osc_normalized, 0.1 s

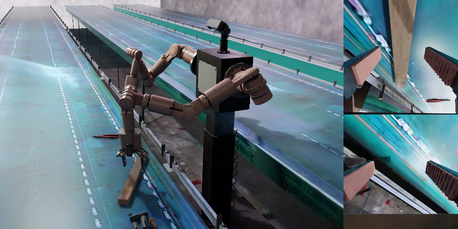R 377 -439 91, 25 1 -97, 64 -75 16, 81. L 524 285 64, -11 -23 -97, 89 -45 0, 71. Camera 856 1674 819, -32 -88 -34, -94 35 0

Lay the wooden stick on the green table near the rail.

[0.000, 0.000, 0.000, 0.000, 0.000, 0.000, -1.00, 0.003, -0.004, -0.040, 0.000, 0.000, 0.000, -0.71]
